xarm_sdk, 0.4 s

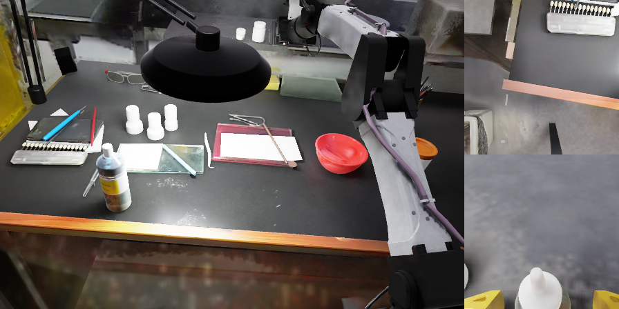R 702 -304 188, 87 2 -50, 2 -100 -1, 47. L 276 358 303, 45 0 -89, -1 -100 -1, 94. Camera -145 3 484, 75 -17 -63, -16 -98 8
right.set_servo_cartesian([701.5, -303.9, 187.6, -178.5, -60.3, -0.3])
right.set_gripper_position(426)
left.set_servo_cartesian([275.8, 358.5, 303.0, -179.5, -26.9, -0.7])
left.set_gripper_position(850)

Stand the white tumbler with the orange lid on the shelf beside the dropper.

right.set_servo_cartesian([651.7, -305.1, 249.3, -178.7, -63.9, 1.6])
right.set_gripper_position(791)
left.set_servo_cartesian([275.9, 358.4, 303.2, -179.6, -27.0, -0.7])
